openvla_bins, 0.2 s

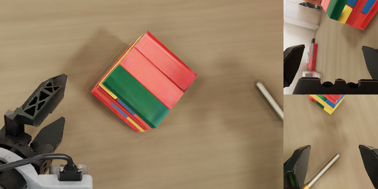R 222 16 661, -84 -15 52, 16 -99 -3, 63. L -98 12 621, 43 -67 60, -16 60 78, 82. Camera 703, 29 -15 -94

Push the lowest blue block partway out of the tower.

120 123 127 132 137 99 183 143 135 137 147 116 146 255
